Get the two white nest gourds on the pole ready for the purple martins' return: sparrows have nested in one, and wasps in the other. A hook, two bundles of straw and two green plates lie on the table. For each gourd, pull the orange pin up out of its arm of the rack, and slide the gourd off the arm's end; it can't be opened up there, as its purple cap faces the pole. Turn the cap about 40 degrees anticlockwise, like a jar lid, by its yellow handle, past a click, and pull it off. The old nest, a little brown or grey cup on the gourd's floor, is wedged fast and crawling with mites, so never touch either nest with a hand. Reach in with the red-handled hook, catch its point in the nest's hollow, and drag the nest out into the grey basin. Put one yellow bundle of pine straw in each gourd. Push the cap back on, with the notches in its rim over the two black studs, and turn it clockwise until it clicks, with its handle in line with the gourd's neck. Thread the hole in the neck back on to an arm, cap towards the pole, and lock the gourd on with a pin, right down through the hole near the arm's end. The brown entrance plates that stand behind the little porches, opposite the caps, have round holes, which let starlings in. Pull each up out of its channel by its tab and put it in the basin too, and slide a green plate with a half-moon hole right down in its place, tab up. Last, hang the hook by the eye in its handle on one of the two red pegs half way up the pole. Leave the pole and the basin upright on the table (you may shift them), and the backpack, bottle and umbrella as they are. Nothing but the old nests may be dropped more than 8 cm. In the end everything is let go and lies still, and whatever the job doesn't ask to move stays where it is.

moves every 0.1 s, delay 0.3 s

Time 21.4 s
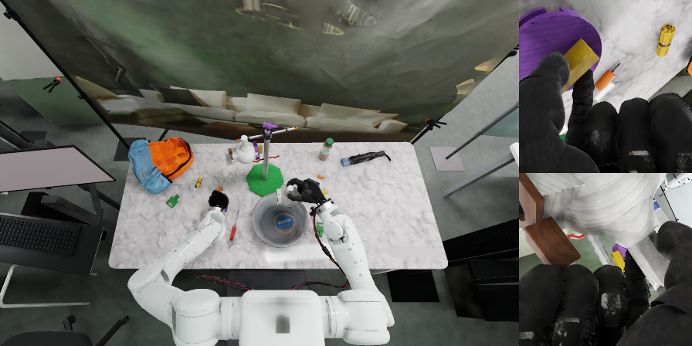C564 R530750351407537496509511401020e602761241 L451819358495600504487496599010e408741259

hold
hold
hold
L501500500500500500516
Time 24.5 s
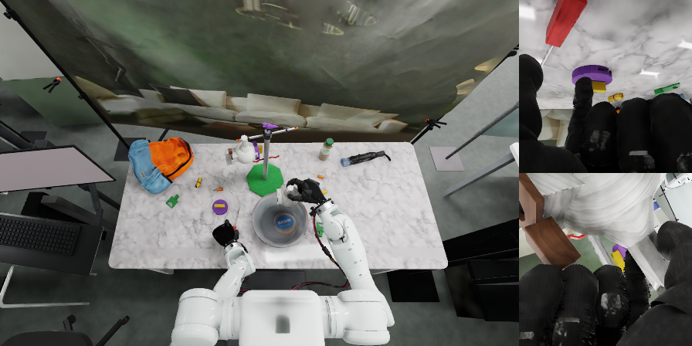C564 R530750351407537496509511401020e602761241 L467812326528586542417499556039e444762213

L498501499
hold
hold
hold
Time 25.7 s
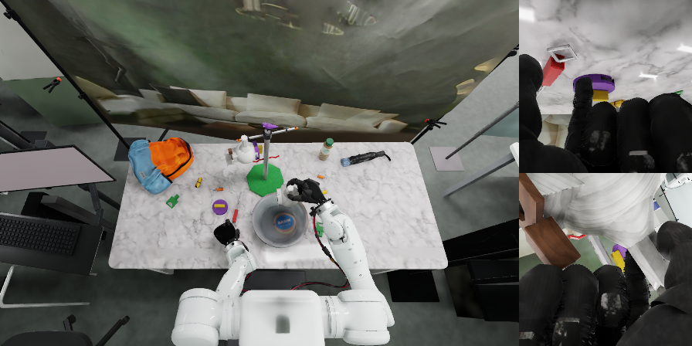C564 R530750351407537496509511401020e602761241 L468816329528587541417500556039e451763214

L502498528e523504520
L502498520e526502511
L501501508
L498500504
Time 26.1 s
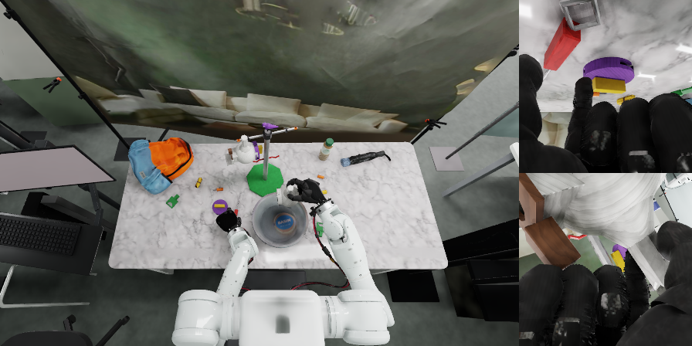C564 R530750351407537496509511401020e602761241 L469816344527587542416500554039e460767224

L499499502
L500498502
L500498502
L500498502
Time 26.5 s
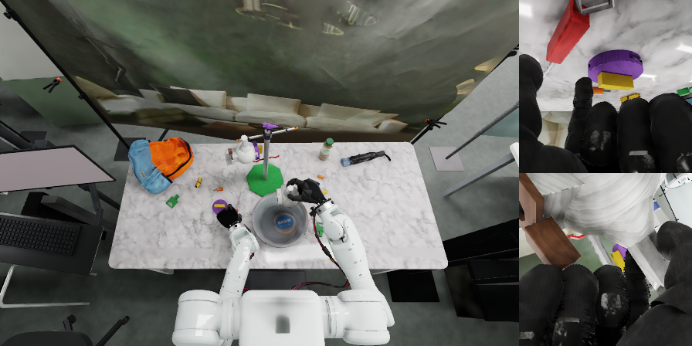C564 R530750351407537496509511401020e602761241 L469816347527587542416500554039e466768226

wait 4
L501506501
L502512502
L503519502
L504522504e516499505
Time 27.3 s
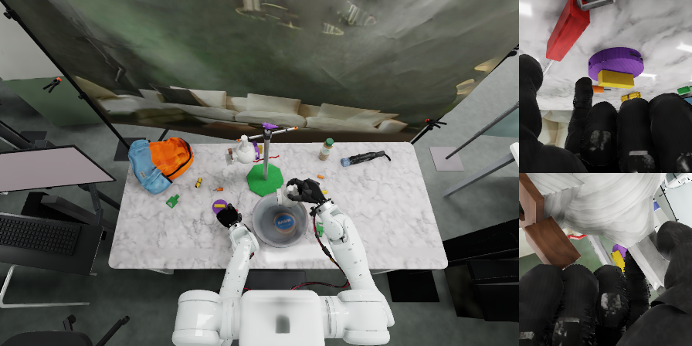C564 R530750351407537496509511401020e602761241 L469816347527586542416500554039e466768227

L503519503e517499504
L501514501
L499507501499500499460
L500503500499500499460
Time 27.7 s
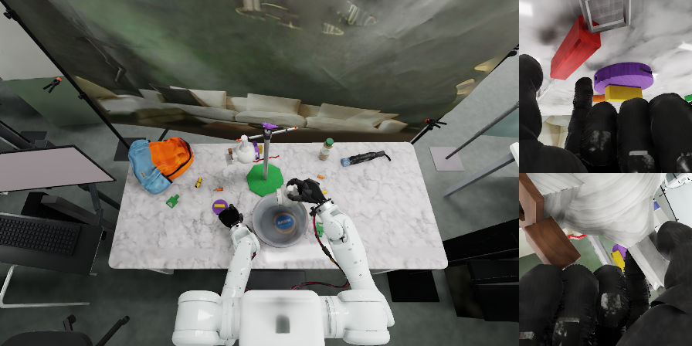C564 R530750351407537496509511401020e602761241 L471823349527586542416500554039e469768229

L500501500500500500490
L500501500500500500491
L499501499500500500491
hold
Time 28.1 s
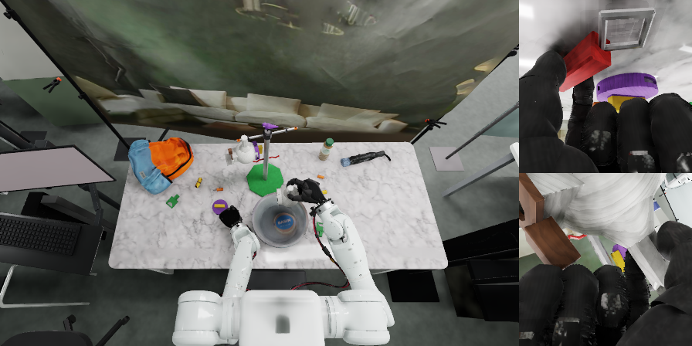C564 R530750351407537496509511401020e602761241 L471825349528587542416500555013e471768230

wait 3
R503505496499501500490 L498493499
R506510491498502501490 L497486498
R512518483497504502490 L498471496500505501491
R517524477496506502490 L500462494500509501491
R516526476495505502490 L505455493499520503491e469498481
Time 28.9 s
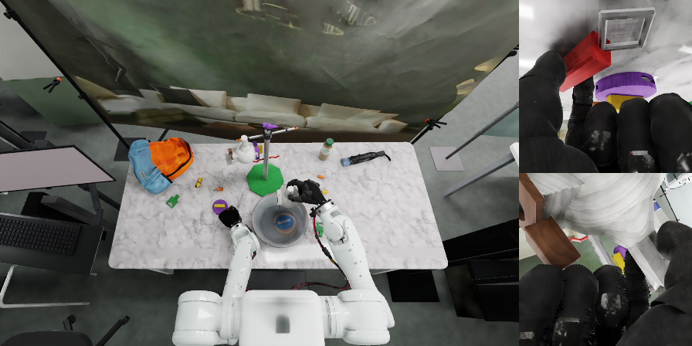C564 R531751350407536496508510401020e602760238 L470823349528587542416501554013e469767229

R514522478496504502490 L512454491498529504491
R510515484497504501490 L513455491499532505491
R507510489498503501490 L514458491499532505491
R503503495 L513459492498532506491
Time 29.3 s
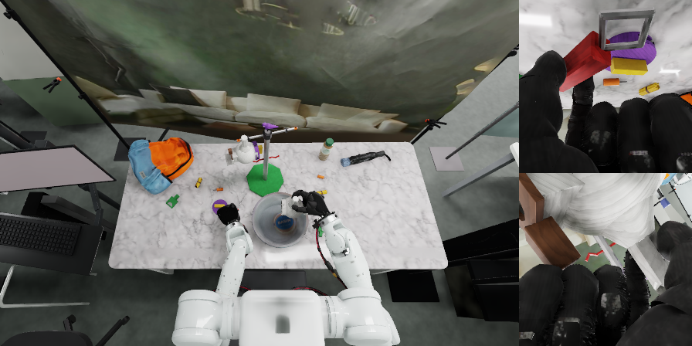C564 R538762341406533501500504400020e603758226 L472807346535589530434501575013e458767224

L512459494498532506491
R500498500 L512457496499532506491
R500498500 L512457497500531506491
R500498500 L515461498500528505491
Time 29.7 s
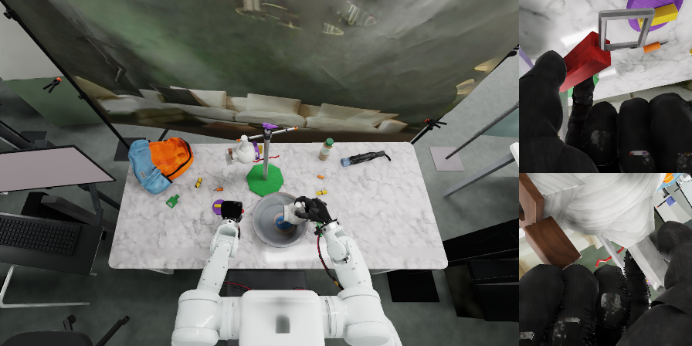C564 R539765338406533503497501400020e603757221 L479794342539592509472503596013e442764224

R500498500 L517465499500526504491
L520477501501517503491
L521489503501507503491
L521498499500503501491
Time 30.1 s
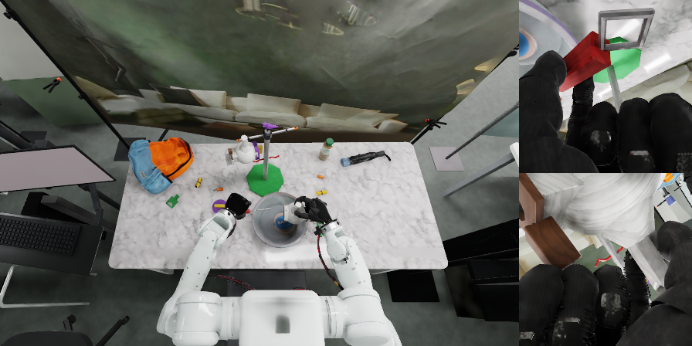C564 R539764338405532503497502400020e603757221 L487779338533594489516506598013e430761236

L518499500
L509500500
L504499500
hold
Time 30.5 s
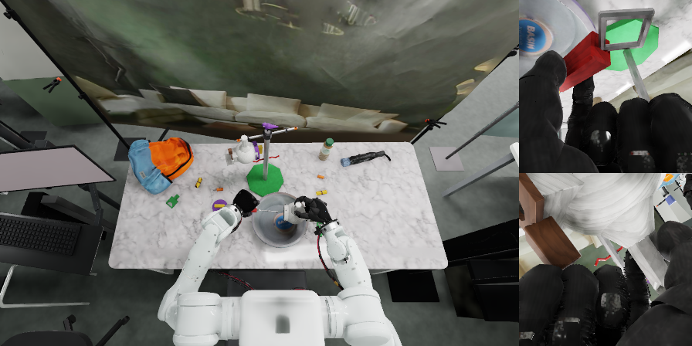C564 R539764338405532503497502400020e603757221 L494775338529595486527506596013e429761244

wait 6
L507500501
L514500502
L522500500
L526500499
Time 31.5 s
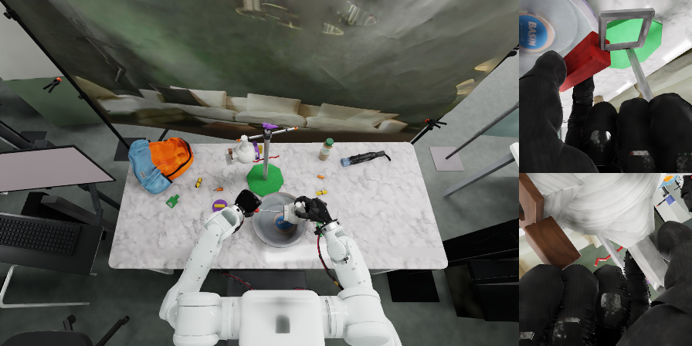C564 R539764338405532503497502400020e603757221 L496775339529595486527506596013e431762244

L528500498
L528500499
L525501499
L522501498
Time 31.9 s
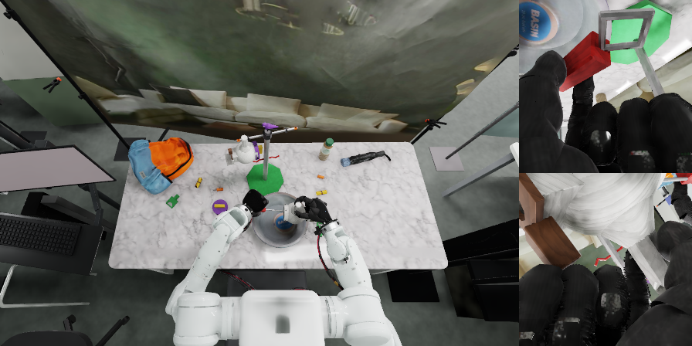C564 R539764338405532503497502400020e603757221 L506775339529595486527506596013e436764248

L513506499
L505509499
L501511499
L500512499
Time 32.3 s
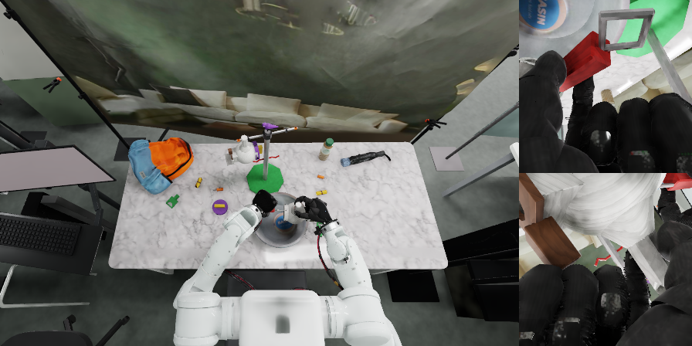C564 R539764338405532503497502400020e603757221 L513775339529595486527506596013e441765250

L494509499
L489505499
L485503500
L485501500
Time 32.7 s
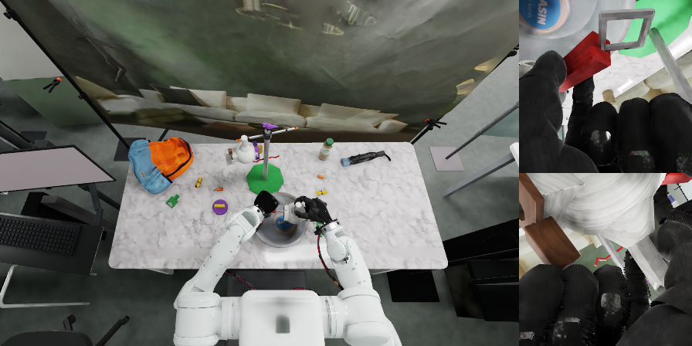C564 R539764338405532503497502400020e603757221 L514778339530594486527505596013e441765249

L484501500
L484501500
L481501500
L480501500
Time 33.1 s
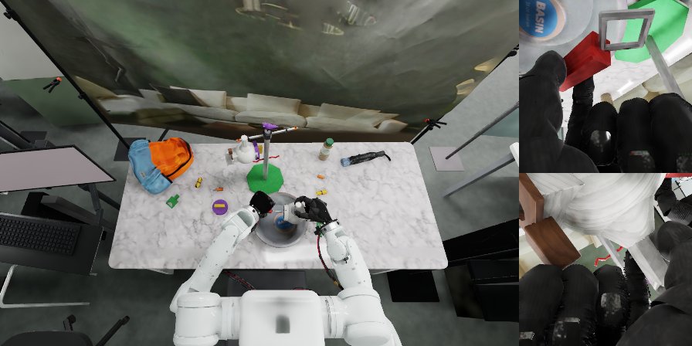C564 R539764338405532503497502400020e603757221 L509779339530594486527506596012e438764248

L478500501
L478500500
L477500500
L477500500
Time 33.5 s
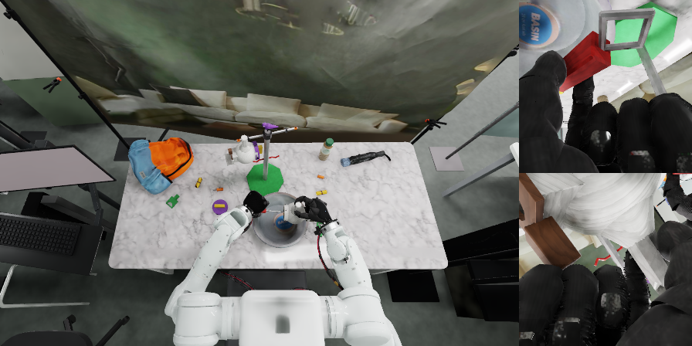C564 R539764338405532503497502400020e603757221 L502779339530594486527506596012e433763245

L480500501
L483500500
L491500499
L496501499
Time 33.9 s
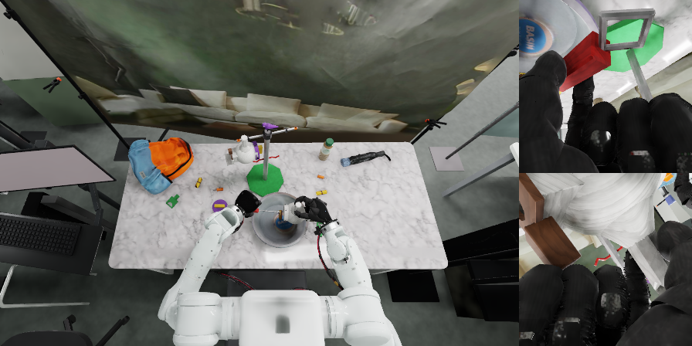C564 R539764338405532503497502400020e603757221 L494778339530594486527506596012e429761243

hold
hold
L492498500
L485495500
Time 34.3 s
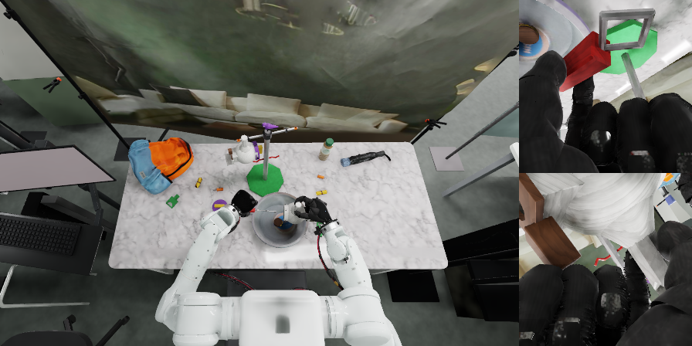C564 R539764338405532503497502400020e603757221 L491778340529595486527506596012e427760242

L477501497500495499491
L474509492501489498491
L466527482501479496491
L461539474501472495491
L459550465499467493491
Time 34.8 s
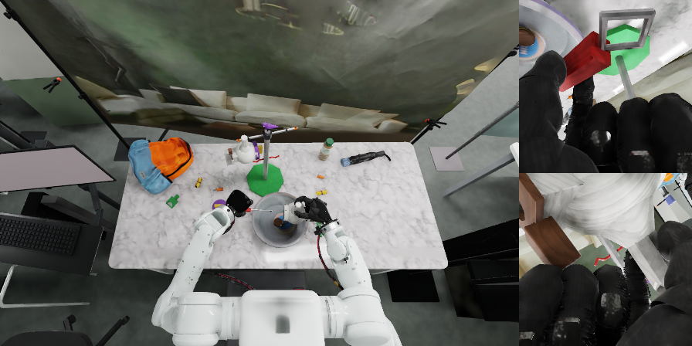C564 R539764338405532503497502400020e603757221 L485778339532594488523504597012e426759237

L460551464500465492491
L459553463500465493491
L459555463499465493491
L465552468499470493491
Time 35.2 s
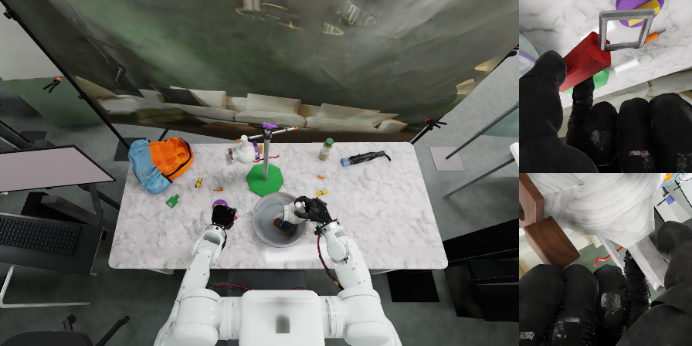C564 R539764338405532503497502400020e603757221 L469791331540591509481499598012e432756212

L471548474499475495491
L482541484499485497491
L492536491499493498491
L497526497
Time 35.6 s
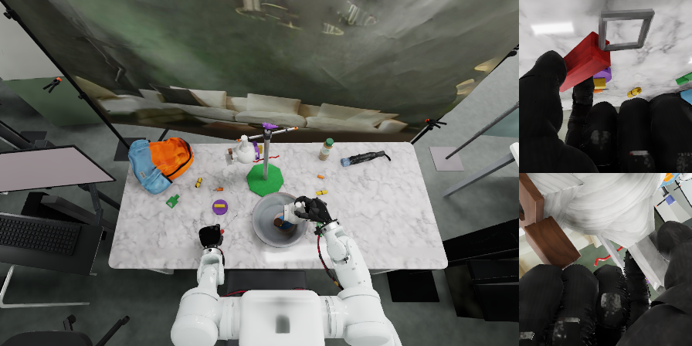C564 R539764338405532503497502400020e603757221 L454811319540587530439501579012e448753196

L499518500
L499509500500500500514
L500504500500500500511
L501501501500500500507
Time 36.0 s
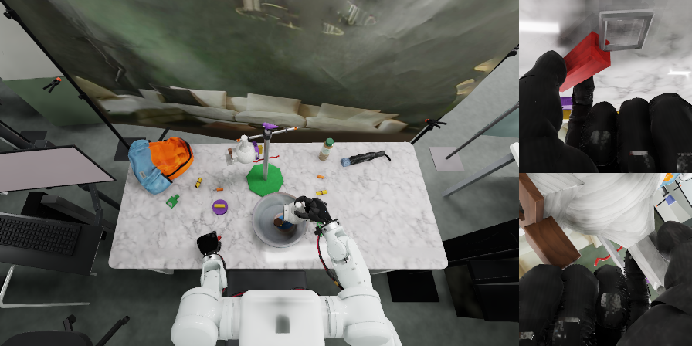C564 R539764338405532503497502400020e603757221 L450823316538586533431503572012e454754196

hold
hold
hold
L500500500500500500515
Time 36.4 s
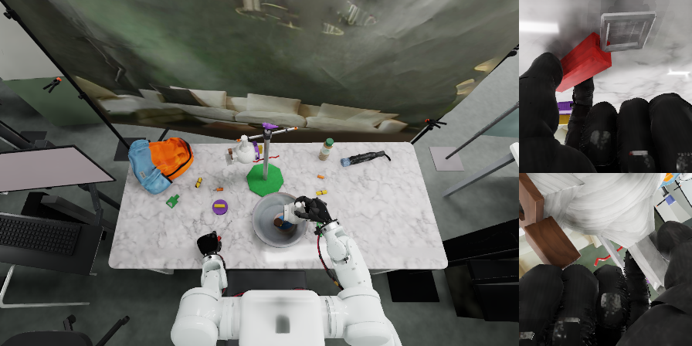C564 R539764338405532503497502400020e603757221 L450825316538586533431503572017e454755197

L500500500500500500515
L500500500500500500507
hold
hold
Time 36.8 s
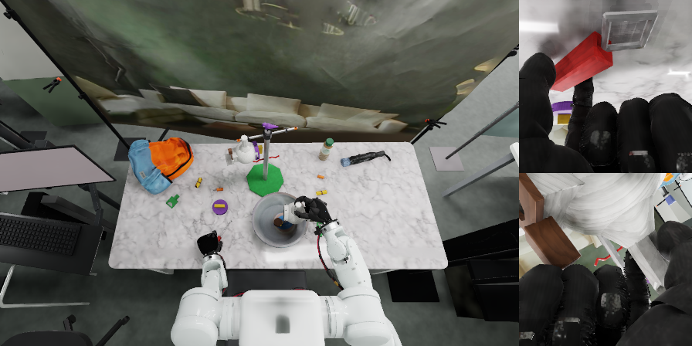C564 R539764338405532503497502400020e603757221 L450825316538586533431503572027e454755197

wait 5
L498492498
L497484497
L493478499
L490477501501499500500
L485480514502496499500
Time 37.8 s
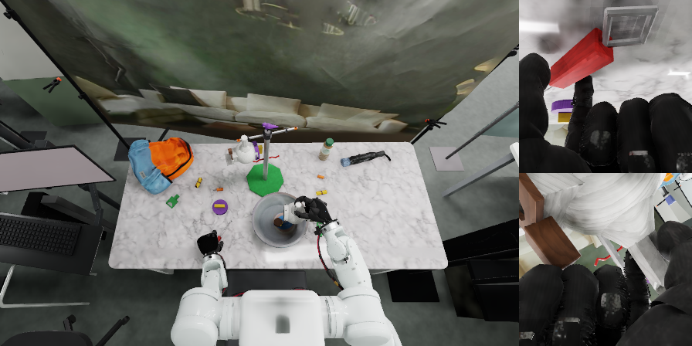C564 R539764338405532503497502400020e603757221 L450823316539586533431503572030e454754197

L482485526503494499500
L475488546505491499500
L471492557506489498500
L470492563507488497500
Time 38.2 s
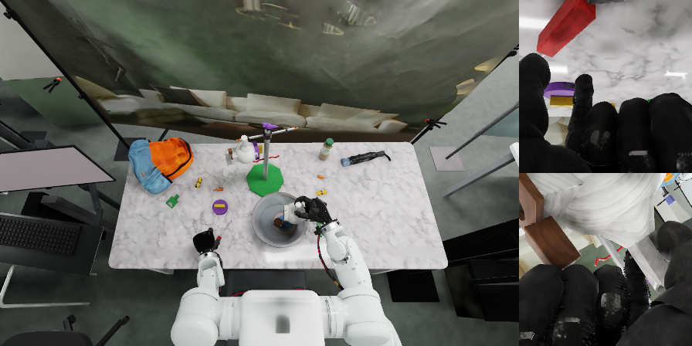C564 R539764338405532503497502400020e603757221 L446815319538585535429503570030e453755197

L470493564507488497500
L470493564507489497500
L469493564507488497500
L470493563506488497500
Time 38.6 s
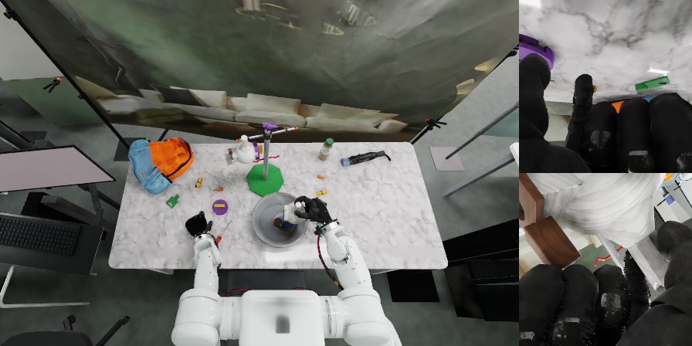C564 R539764338405532503497502400020e603757221 L435813340534581547419501558030e455764215

L472494562506489497500
L475496554505490497500
L479499546504491497500
L487505534503494498500
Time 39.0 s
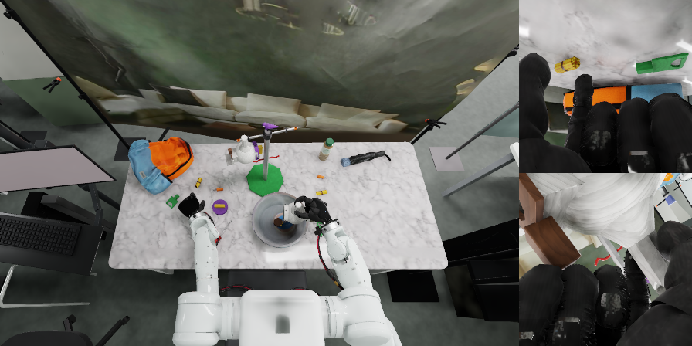C564 R539764338405532503497502400020e603757221 L421811368528575560410499543030e456768242

L493509524502497499500e497492530
L497513513e497494519
L499513508
L499508504
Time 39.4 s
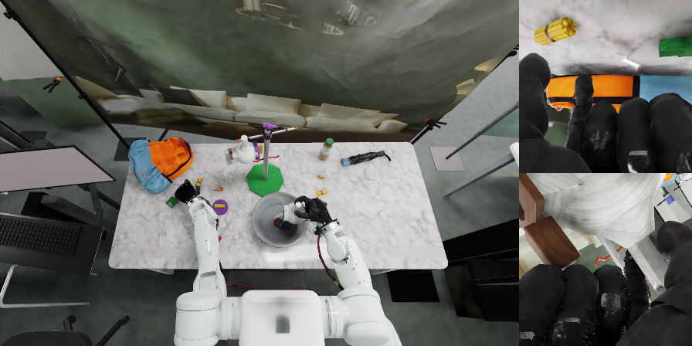C564 R539764338405532503497502400020e603757221 L416812382524571566406500535030e456766258

L498502501
hold
hold
hold
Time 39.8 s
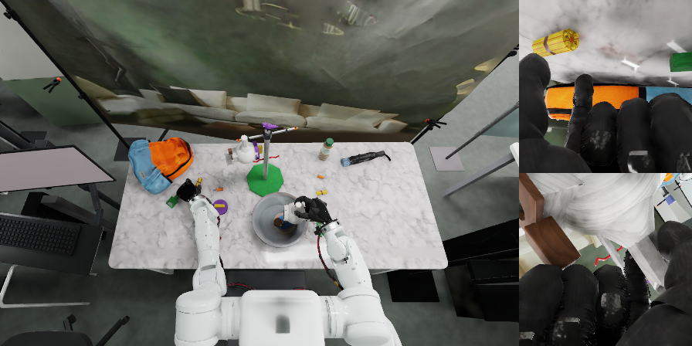C564 R539764338405532503497502400020e603757221 L416816384524571566406500534030e456764264

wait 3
L500505502500498500500
L501511504500496500500
L504518506499497500500
L505522508499498500500
L504518507
L504514505
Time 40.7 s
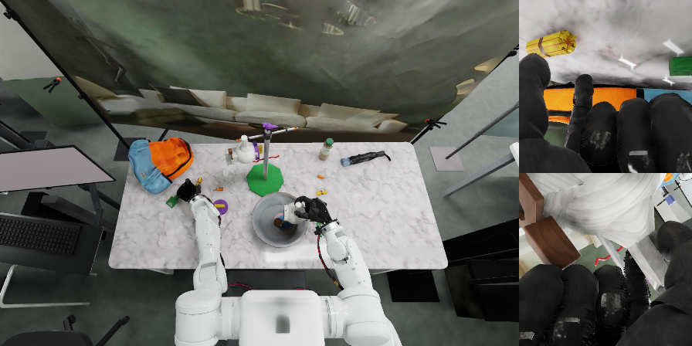C564 R539764338405532503497502400020e603757221 L415819385522571567405499531031e456763267

L503507503500500499468
L502503501500500499468
L501502499499500499489
L501502499499500500489
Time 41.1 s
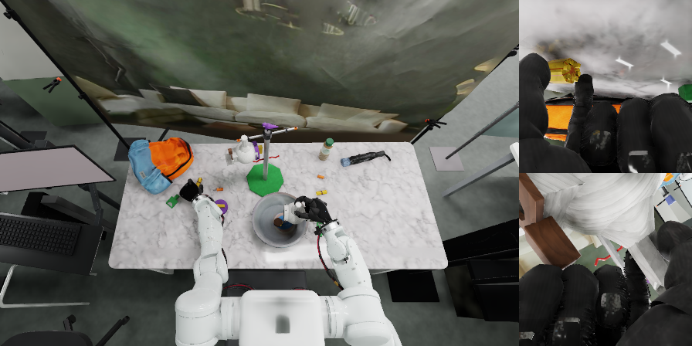C564 R539764338405532503497502400020e603757221 L416825388521571568405499530014e456760274

L501502499499500500489
L501502499
L501502499
L501502499
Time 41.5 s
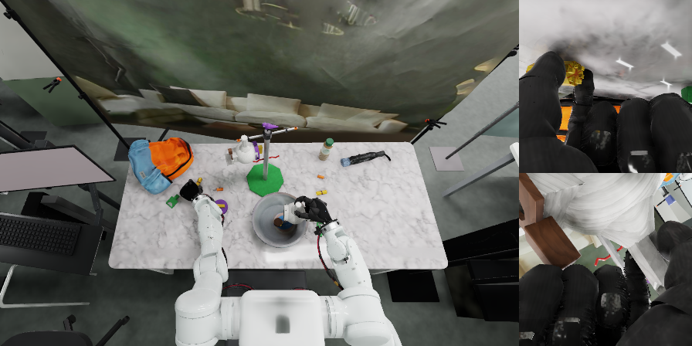C564 R539764338405532503497502400020e603757221 L416825388521571568405500530014e457760274

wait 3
R501499505500499504490 L500492499
R502498509500499509490 L500484500
R504496518500499518490 L506472498501503501490
R505494525500498525490 L511464497501505502490
R507496530500498527490 L526458491500511504490
R506497530500498527490 L539455485499516506490
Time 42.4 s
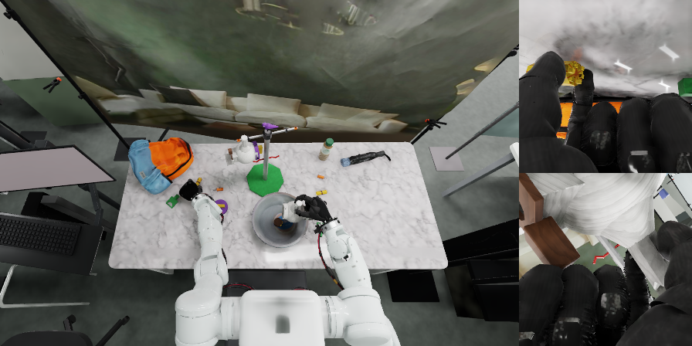C564 R540763340402522501499502400020e601758224 L417821388522572566405501530014e457761270

R504498525499498522490 L548455481498519507490
R502498520499498518490 L552456479497521507490
R501498515500498514490 L554456479497522507490
R500499511500499510490 L553456479498522507490
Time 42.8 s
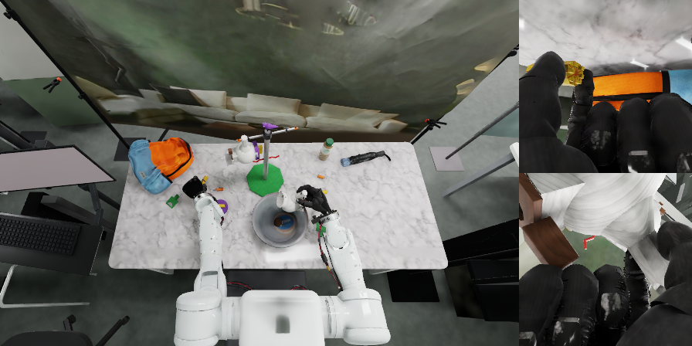C564 R542760351401483499501501400020e594764234 L429806383529576559411498546014e456766257

R499500506500499505490 L554456479498522507490
R498500501 L554456479497522507490e475496494
L554455480497522507490e476494502
L554454480498522507490
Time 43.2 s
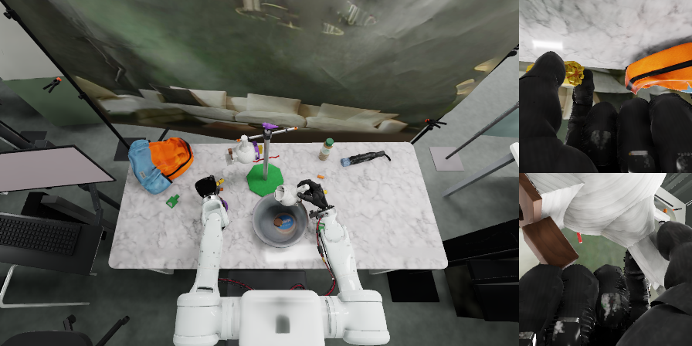C564 R543759356406465497503501400020e590765241 L451790375537582543429495571014e449767246

L555453481498522506490
L555453481498522506490
L553453482499521506490
L552454482499521506490
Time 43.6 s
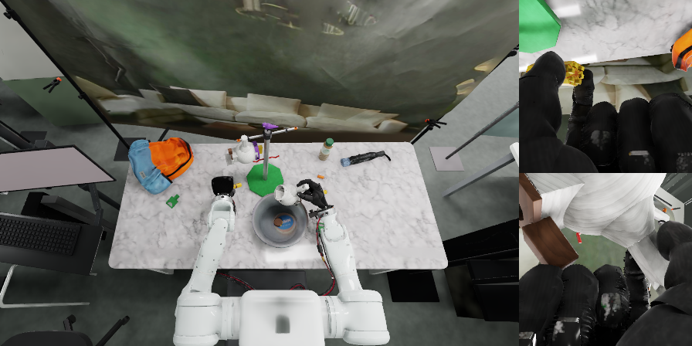C564 R543759357407465497503501400020e589765241 L475773364540589522458497591014e442765248

L547462486499518505490
L543469489500515504490
L535486493500510502490
L529499497501506501490
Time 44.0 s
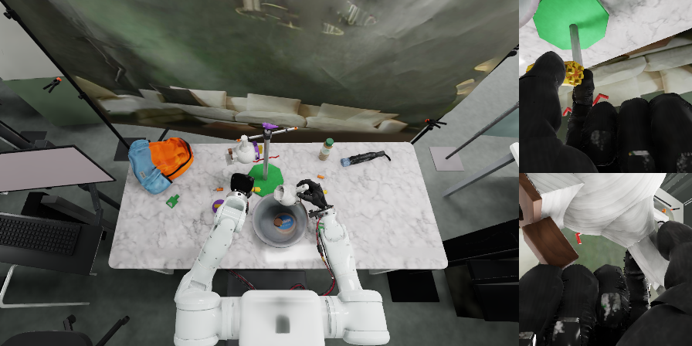C564 R543759356407464496503501400020e589765241 L493760357537593507482500598014e442764257

L520508499
L515508500
L508504500
L504501499
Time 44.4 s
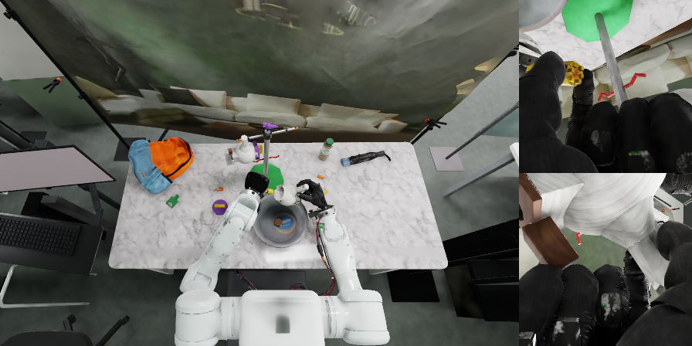C564 R543759356407464496503501400020e589765241 L507757355534594502494500600014e446763264

hold
hold
hold
hold
